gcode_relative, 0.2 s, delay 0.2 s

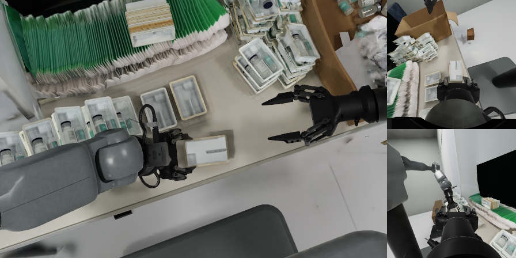R 362 -192 236, 21 97 -14, 96 -23 -14, 71. L 390 -45 63, 6 -54 -84, -95 23 -21, 60. Camera 121 48 1336, 24 -9 -97, -34 -94 0

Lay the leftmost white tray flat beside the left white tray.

T1 G91 G1 X0.5 Y2.7 Z0.0 A0.0 B0.0 C0.0 S71.7
T2 G91 G1 X-0.7 Y-0.9 Z9.3 A-1.1 B-6.4 C-4.8 S56.6
